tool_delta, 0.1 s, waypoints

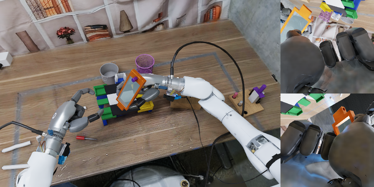R -53 674 417, -70 42 -57, 69 22 -69, 57, tips -40 -137 230, -36 -203 231, -10 -145 131, 11 -149 125, 27 -153 115. L -152 637 381, 78 40 49, -48 -12 87, 63, tips -36 130 238, -36 204 238, -4 146 139, 19 148 135, 33 153 123. Camera 875, 0 83 55, 100 0 0

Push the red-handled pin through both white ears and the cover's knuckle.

R511493496498514489457i500500500l500500500 L548510493510513507492t502504500i502495500
